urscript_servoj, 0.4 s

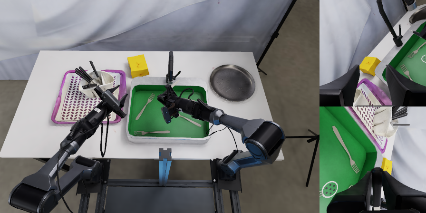R joints 48 84 -41 -46 -9 -36, 291 -13 186, 57 64 -52, 48 25 84, 16. L joints -20 54 -24 52 -15 -10, 281 161 263, 84 -48 -25, -52 -62 -58, 42. Camera -170 3 974, 47 -1 -88, -2 -100 0
servoj([0.8382, 1.4745, -0.7132, -0.7949, -0.1657, -0.6263]) # right
rq_move(213) # right
servoj([-0.3417, 0.9347, -0.4189, 0.9030, -0.2701, -0.1813]) # left
rq_move(147) # left

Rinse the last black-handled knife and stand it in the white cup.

servoj([0.6896, 1.4116, -0.6625, -1.2265, -0.5738, -0.0933]) # right
rq_move(255) # right
servoj([-0.3852, 0.9881, -0.4307, 1.1806, -0.4478, -0.3340]) # left
